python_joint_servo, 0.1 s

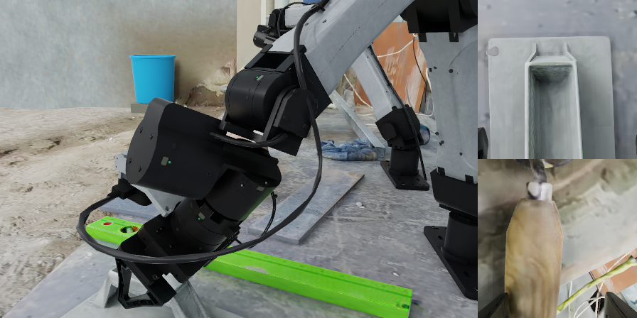R joints -46 129 126 -75 57 -70, 224 -637 206, -52 -67 -53, 47 -75 47, 57. L joints 37 112 73 -28 33 49, 398 394 56, 60 -24 -77, -33 -94 3, 90. Camera 247 797 305, 14 -95 -27, -99 -14 0
right.servo_j([-0.805, 2.244, 2.196, -1.315, 0.998, -1.225])
right.gripper.move(0.057)
left.servo_j([0.651, 1.953, 1.276, -0.493, 0.584, 0.860])
left.gripper.move(0.090)

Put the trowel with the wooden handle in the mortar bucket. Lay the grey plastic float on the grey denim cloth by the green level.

right.servo_j([-0.774, 2.238, 2.291, -1.375, 1.031, -1.196])
right.gripper.move(0.058)
left.servo_j([0.638, 1.863, 1.356, -0.570, 0.565, 0.887])
left.gripper.move(0.098)
